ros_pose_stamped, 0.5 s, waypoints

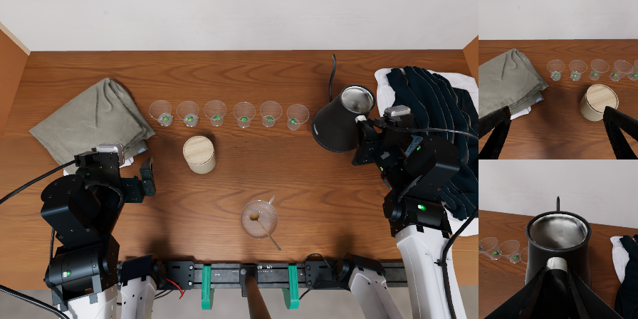R 338 -265 240, 92 16 -36, 17 -99 -1, 23. L 245 271 248, 87 -1 -50, -2 -100 0, 95. Camera 60 32 786, 33 -1 -94, 0 -100 0
right_pose: {position: {x: 0.3383, y: -0.2651, z: 0.2397}, orientation: {x: -0.823, y: -0.068, z: -0.562, w: 0.053}}
right_gripper: {position: 0.0228}
left_pose: {position: {x: 0.2445, y: 0.2707, z: 0.2480}, orientation: {x: 0.865, y: -0.008, z: 0.501, w: 0.003}}
left_gripper: {position: 0.0945}

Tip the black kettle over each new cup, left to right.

right_pose: {position: {x: 0.3125, y: -0.1535, z: 0.3081}, orientation: {x: -0.768, y: -0.187, z: -0.600, w: 0.121}}
right_gripper: {position: 0.0000}
left_pose: {position: {x: 0.2446, y: 0.2706, z: 0.2483}, orientation: {x: 0.865, y: -0.007, z: 0.501, w: 0.000}}
left_gripper: {position: 0.0956}
